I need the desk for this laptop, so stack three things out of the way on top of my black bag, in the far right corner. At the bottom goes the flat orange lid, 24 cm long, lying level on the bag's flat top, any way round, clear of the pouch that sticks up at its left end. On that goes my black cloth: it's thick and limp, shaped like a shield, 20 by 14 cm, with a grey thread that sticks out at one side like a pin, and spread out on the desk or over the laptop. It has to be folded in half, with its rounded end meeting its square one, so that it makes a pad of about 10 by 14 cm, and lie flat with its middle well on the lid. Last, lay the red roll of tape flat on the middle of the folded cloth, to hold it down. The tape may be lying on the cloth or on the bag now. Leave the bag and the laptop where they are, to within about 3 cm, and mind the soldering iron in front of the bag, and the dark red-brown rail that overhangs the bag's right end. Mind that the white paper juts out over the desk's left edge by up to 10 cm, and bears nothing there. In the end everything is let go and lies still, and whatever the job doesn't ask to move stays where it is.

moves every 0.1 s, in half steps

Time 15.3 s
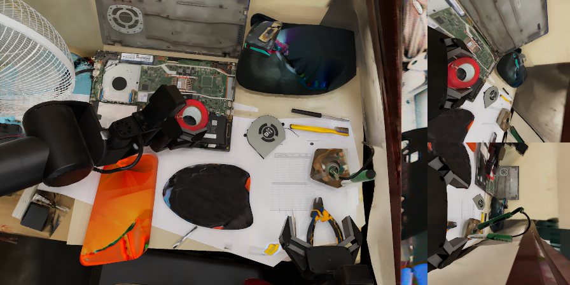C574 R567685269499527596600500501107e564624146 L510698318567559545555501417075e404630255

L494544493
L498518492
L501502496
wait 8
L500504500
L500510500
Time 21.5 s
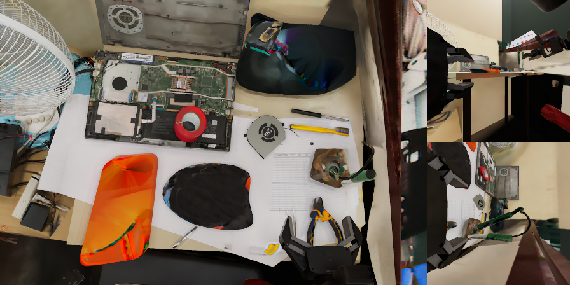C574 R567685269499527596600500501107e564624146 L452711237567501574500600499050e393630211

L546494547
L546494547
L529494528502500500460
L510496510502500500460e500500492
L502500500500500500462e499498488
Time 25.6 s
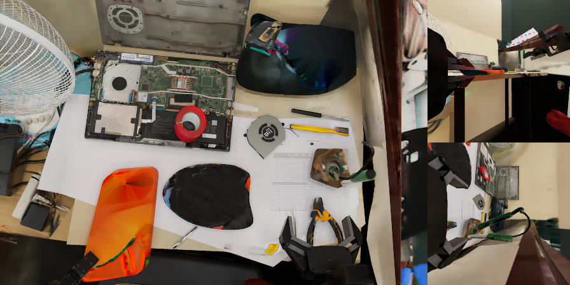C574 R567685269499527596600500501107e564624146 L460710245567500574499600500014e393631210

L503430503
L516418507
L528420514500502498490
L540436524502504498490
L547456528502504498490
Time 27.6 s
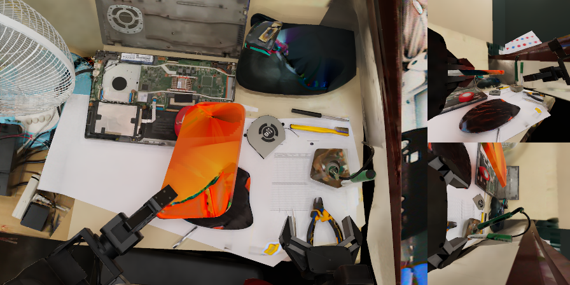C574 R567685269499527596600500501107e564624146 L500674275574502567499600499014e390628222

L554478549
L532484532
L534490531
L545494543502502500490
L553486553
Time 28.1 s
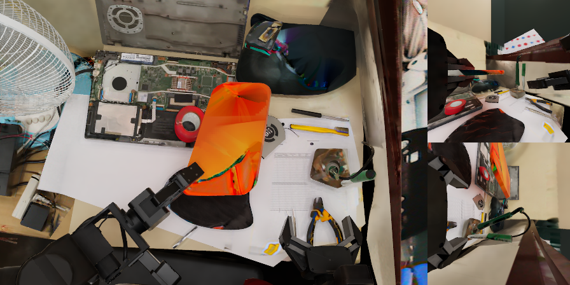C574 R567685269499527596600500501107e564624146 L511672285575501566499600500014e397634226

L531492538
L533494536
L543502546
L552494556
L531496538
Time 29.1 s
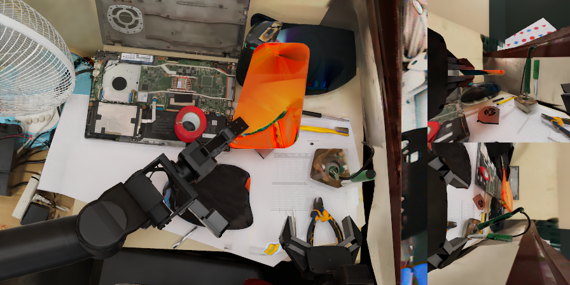C574 R567685269499527596600500501107e564624146 L530671305575500566500600500013e414644237

L543500546e547516518
L550496556
L531498538
L533498538
L544500547
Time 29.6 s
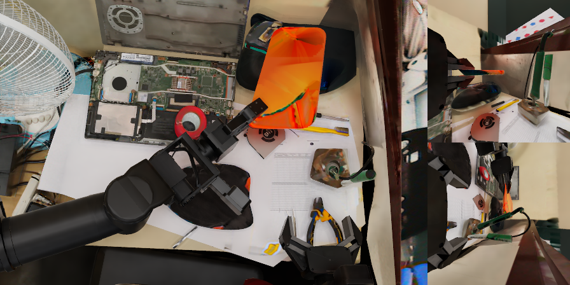C574 R567685269499527596600500501107e564624146 L541672316575500566499600500013e426647243

L552496556
L533496538
L533498538
L544504547
L546500551
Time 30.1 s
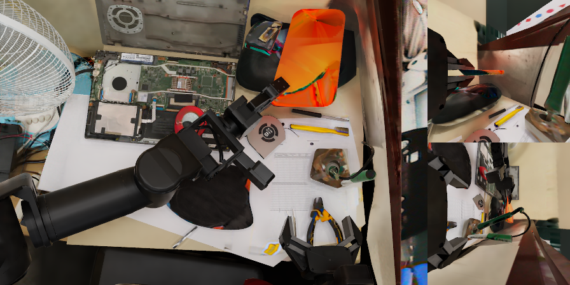C574 R567685269499527596600500501107e564624146 L552673328575500566500600500013e438647251

L532514542
L520526534
L514526527
L508512517
L504514507
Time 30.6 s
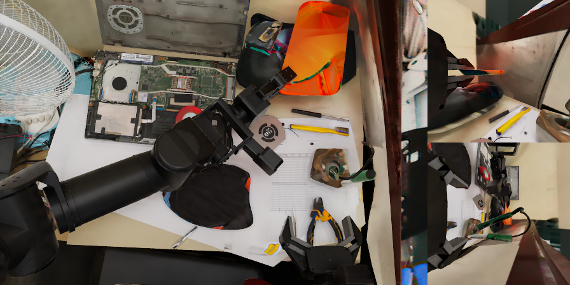C574 R567685269499527596600500501107e564624146 L556678334575500566500600500013e447646255

L501518506
L501518506e507492515
L501514504e504492518
L502512502
L500514502
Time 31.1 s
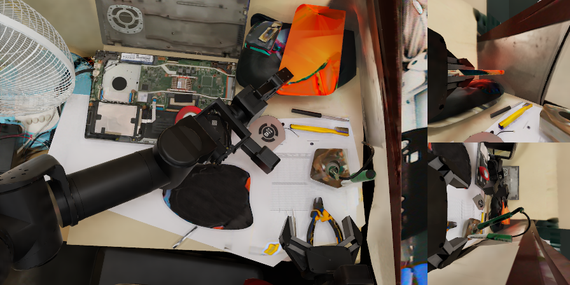C574 R567685269499527596600500501107e564624146 L556682336575500566500600500013e449644257

L502512502
L502512502
L502508502
hold
L503498497
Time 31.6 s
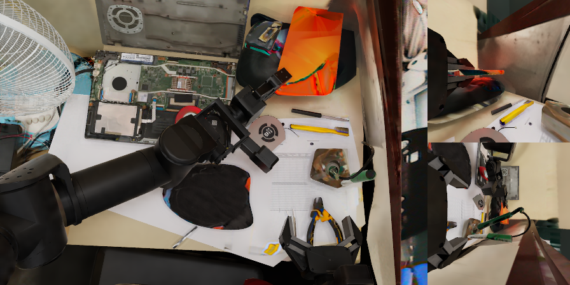C574 R567685269499527596600500501107e564624146 L556684336575500566500600500013e451644258

L503498497
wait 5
L500506500
L500510500
L500508500
L500508500
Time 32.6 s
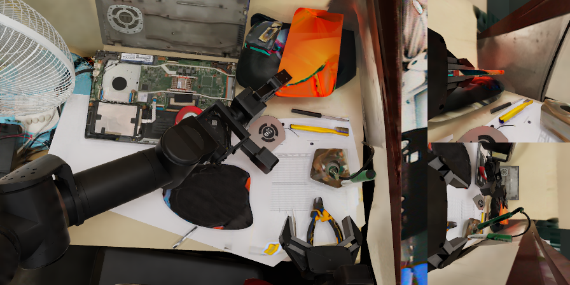C574 R567685269499527596600500501107e564624146 L556685336575500566500600501013e452644258

L500512500
L500510500
L500510500e500494510
L500512500e503492512
L500510500
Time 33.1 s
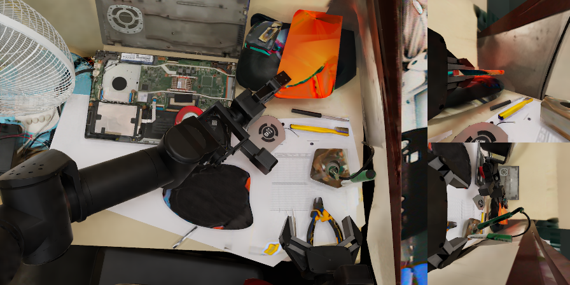C574 R567685269499527596600500501107e564624146 L556687336575499566501600501013e453643259

L498512500
L500500500
L500500500500500500490
hold
hold
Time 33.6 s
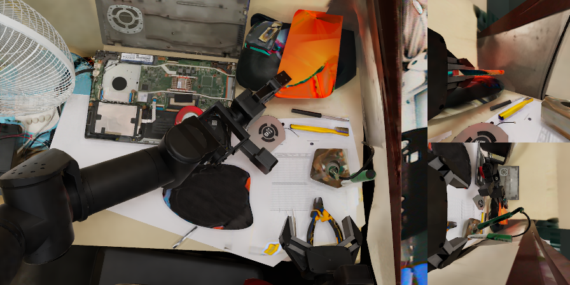C574 R567685269499527596600500501107e564624146 L556687336575499566501600501013e454643259

L500502500500500500517
L500502500500500500517
L500502500500500500514
hold
hold
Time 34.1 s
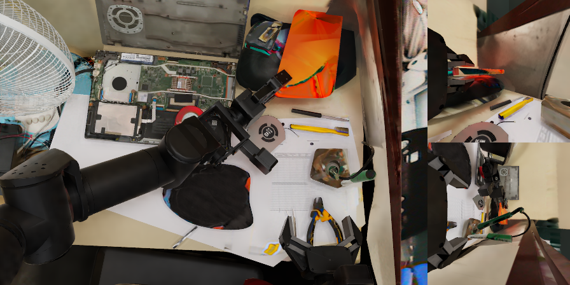C574 R567685269499527596600500501107e564624146 L556687336575499566501600501029e452643259

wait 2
L477500481
L456500461
L442504452
L443496449
L461494466
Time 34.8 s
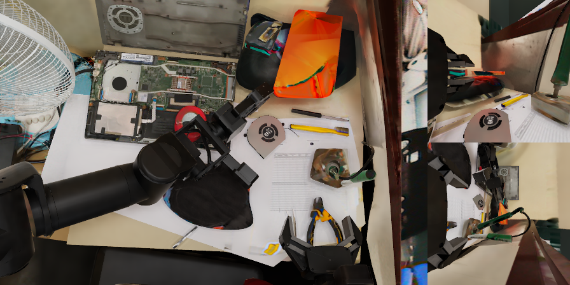C574 R567685269499527596600500501107e564624146 L545686328575498566501600501029e438645254

L461486472498500500517
L454472471500500500517
L449474475500500500511
L472484484
L477486489500500500515
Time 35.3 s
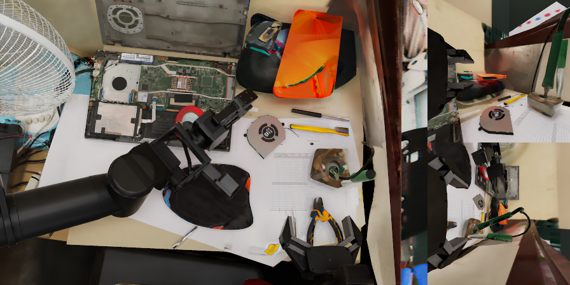C574 R567685269499527596600500501107e564624146 L536681322576499565501600501047e426644251

L475484487500500500515
L471486488500498500510
L477488489
L481490490
L484492493
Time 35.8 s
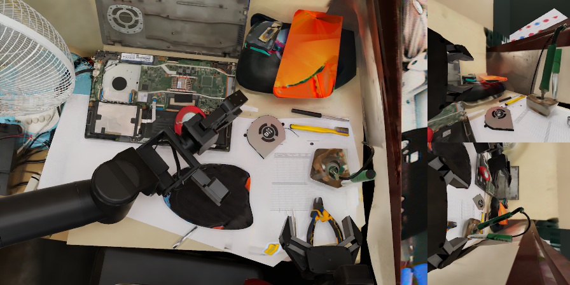C574 R567685269499527596600500501107e564624146 L531678319575499566501600501059e420643249

L487492495
L487494497
L487494497
L487494495
L491496496
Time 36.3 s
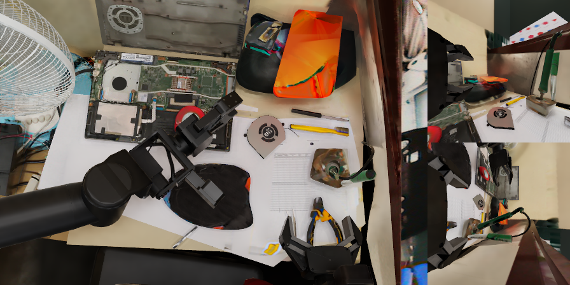C574 R567685269499527596600500501107e564624146 L529676318575499566501600501059e417642248

L494498499
hold
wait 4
Le500500500
L502500500498500498500e500500502
L508498498495502495500e503500503
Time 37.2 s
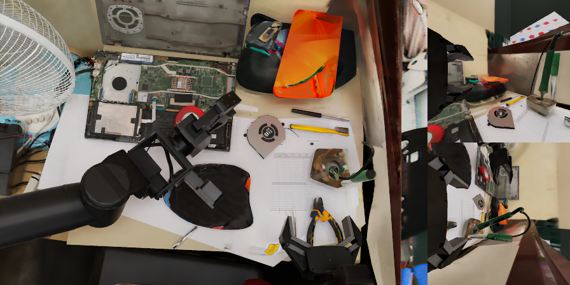C574 R567685269499527596600500501107e564624146 L528676318575499566501600500059e416642248

L511496495494502491500e505500505
L516492496491502490500e508500508
L519494496487502489500e509500510
L521488495486502485500e510500510
L525486492485502481500e511500512
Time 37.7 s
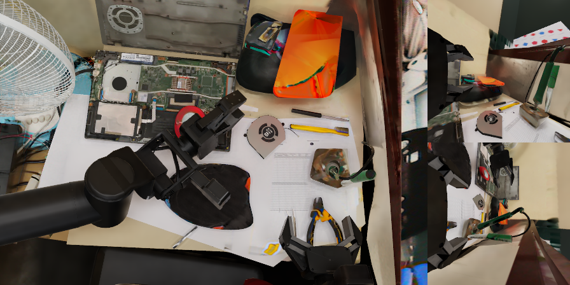C574 R567685269499527596600500501107e564624146 L531675317575497566513599489059e418642250

L527484492483502479500e513500513
L529484491481504480500e514498515
L529482493479502478500e514498515
L531480493476502477500e516498517
L533478490475502473500e517498519
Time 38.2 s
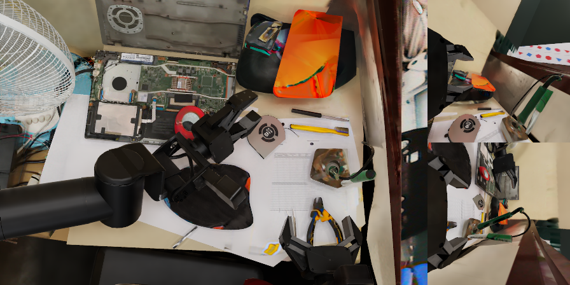C574 R567685269499527596600500501107e564624146 L538671316575495566532590470059e421641253

L529476493475500473500e517496521
L530478495473500473500e519496520
L530478495471498474500e519496520
L528480496469496474500e519494522
L528480496469496472500e519494522
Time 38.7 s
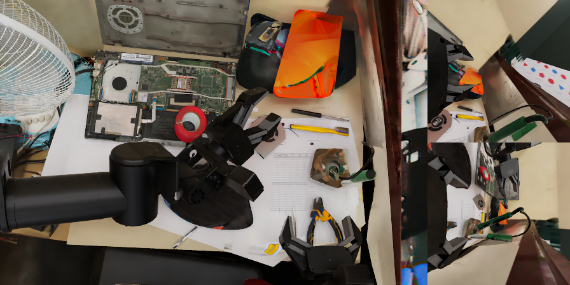C574 R567685269499527596600500501107e564624146 L544666315571496570554568450059e426640258

L526482498467496473500e521494522
L523486501466494475500e519492522
L521490501466492475500e520490524
L522492499464492477500e522490524
L518500500463492480500e522490524
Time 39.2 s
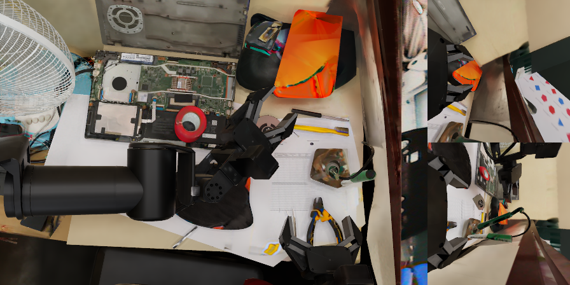C574 R567685269499527596600500501107e564624146 L549665315565505576570534437059e431638264

L516502500461490480500e522488524
L514510499462488484500e522488524
L513514495460486489500e524486523
L510520491461486490500e522486524
L508522490461486490500e521486522
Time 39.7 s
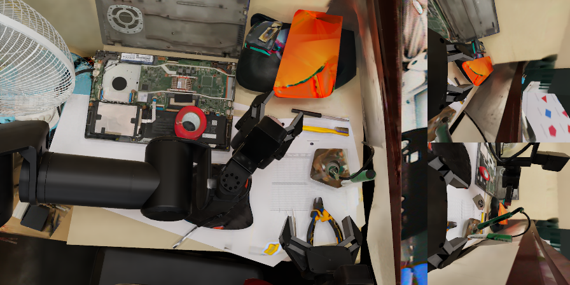C574 R567685269499527596600500501107e564624146 L551670315556527578581501441059e436635269

L503530487460486495500e521484522
L502532483461486499500e521484522
L499534480462484503500e521484522
L495536477462484505500e521484520
L494538473463486507500e519482520
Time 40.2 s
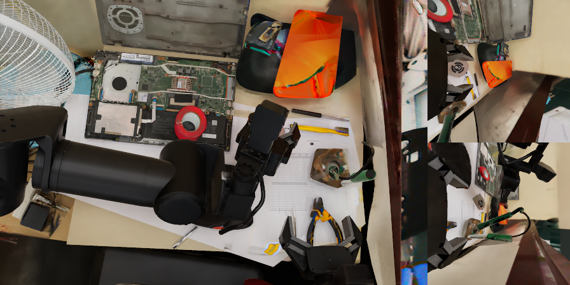C574 R567685269499527596600500501107e564624146 L549680310544556570589482458059e441632274

L489538470463486508500e519482520
L484536465464486512500e519482518
L479536464466486514500e518482516
L479534462469486515500e520482516
L474532459471486517500e520482516
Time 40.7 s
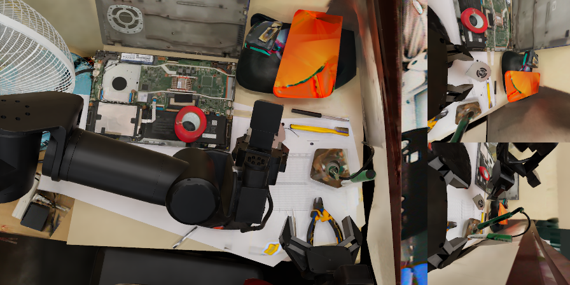C574 R567685269499527596600500501107e564624146 L544690301528579554595483476059e446628278

L474528459471488517500e518482514
L470526460473490518500e515484513
L471520462475490518500e515484511
L470518460477490517500e515486511
L469514464479490517500e515486511
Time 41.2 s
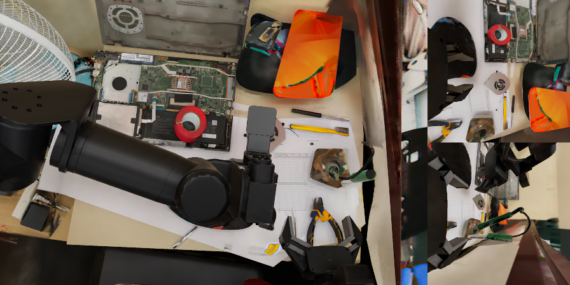C574 R567685269499527596600500501107e564624146 L535698289507594532599496490059e449624281

L470512466482492519500e512486509
L472508469483494516500e512488508
L475506473485494514500e510488508
L476504477489494513500e510490506
L481502480491496512500e509492504
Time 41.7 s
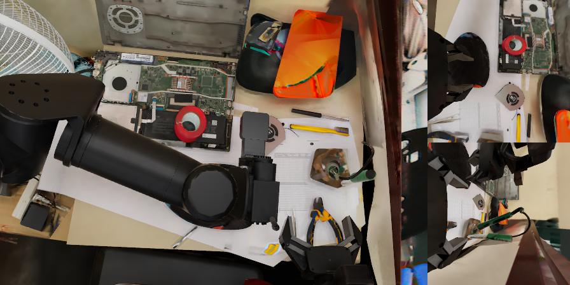C574 R567685269499527596600500501107e564624146 L528700281493598518600508496059e452621283

L484502483492496510500e507494505
L490500490495498507500e505494503
L493500495e502496502
Le500498502
hold
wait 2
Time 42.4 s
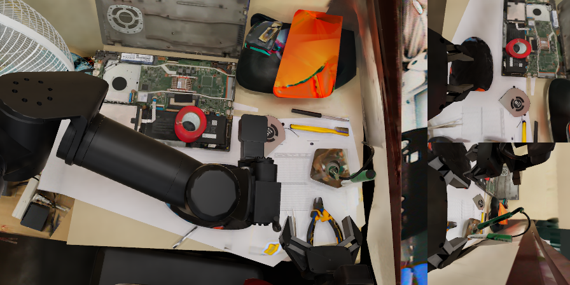C574 R567685269499527596600500501107e564624146 L526700279489598515599512497059e452621283

hold
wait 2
L511514495498498500500
L523526493
L523532491
L517528492e530498497
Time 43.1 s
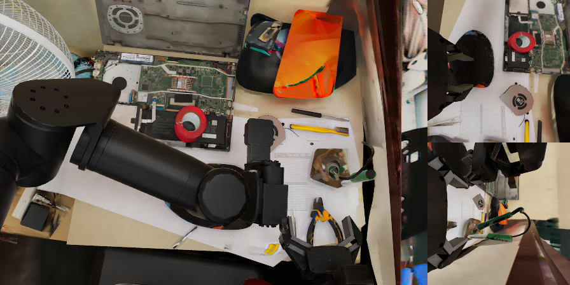C574 R567685269499527596600500501107e564624146 L530703278488598514599512498059e456622282

L515524494e527494500
L509512502
L504510501
L506512499
L509514496
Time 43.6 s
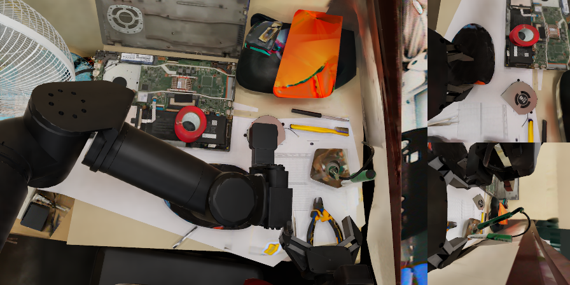C574 R567685269499527596600500501107e564624146 L533707277488598514599512498059e461622281

L507514496498498500500
L507512496
L507512496e514498499
L507508496e510496500
hold
